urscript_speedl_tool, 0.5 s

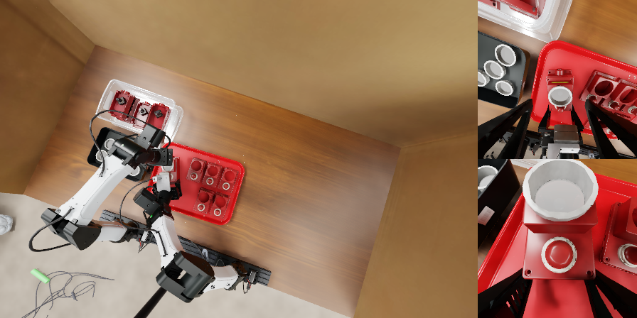R -314 920 -6, -3 81 59, 100 0 4, 67. L -320 812 91, -2 100 3, 100 2 1, 78. Camera 944, 0 99 11, 100 0 0

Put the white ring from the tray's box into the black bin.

speedl(in_tool([-0.001, -0.001, 0.001, 0.00, 0.00, 0.00]), a=5) # right
rq_move(185) # right
speedl(in_tool([-0.001, 0.000, 0.002, 0.00, 0.00, 0.00]), a=5) # left
rq_move(42) # left
